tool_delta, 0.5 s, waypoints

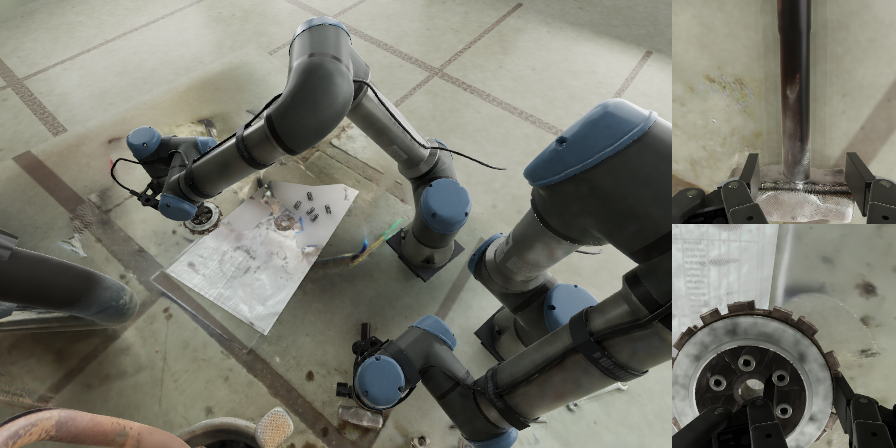R -448 857 559, 0 100 0, -89 0 46, 39. L 71 879 51, 0 100 0, 100 0 -9, 60. Camera 941, 0 86 52, 100 0 0

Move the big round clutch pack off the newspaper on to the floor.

R475590550500499482461 L500501500500500500501
